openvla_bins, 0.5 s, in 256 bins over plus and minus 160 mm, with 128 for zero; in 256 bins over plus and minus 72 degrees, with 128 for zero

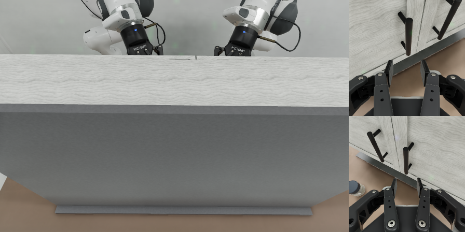R -70 -114 647, 36 92 13, -87 39 -30, 44. L 158 -110 648, -38 92 11, -87 -40 29, 45. Camera 879, 1 -60 -80

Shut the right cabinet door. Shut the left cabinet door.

128 128 128 128 128 128 130 128 127 128 128 128 128 130
